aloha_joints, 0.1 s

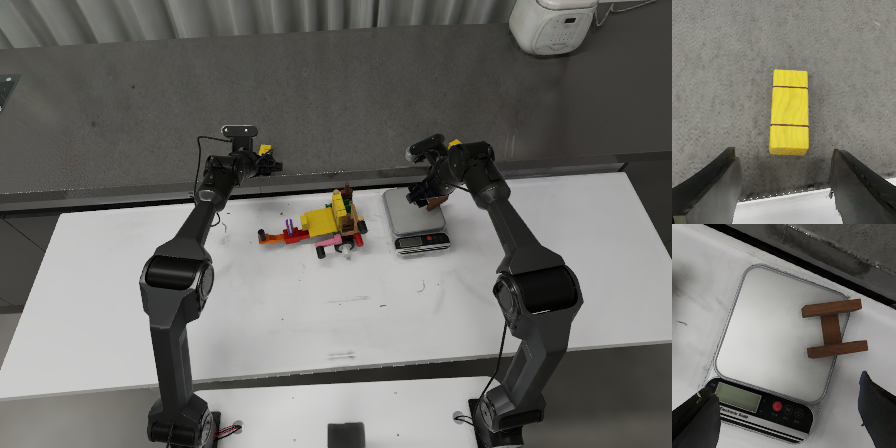R joints 8 106 -97 3 61 -18, 453 -218 178, 37 9 -93, 44 -89 9, 77. L joints -9 124 -107 -2 32 -1, 589 192 147, 70 -10 -71, -15 -99 0, 49. Camera -98 10 933, 53 -1 -85, -5 -100 -2
[-0.157, 2.162, -1.871, -0.028, 0.560, -0.021, 0.50, 0.141, 1.848, -1.695, 0.050, 1.071, -0.322, 0.78]

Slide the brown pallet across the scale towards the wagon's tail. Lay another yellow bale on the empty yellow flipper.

[-0.156, 2.156, -1.864, -0.026, 0.553, -0.023, 0.51, 0.036, 1.942, -1.734, 0.183, 1.037, -0.514, 0.89]
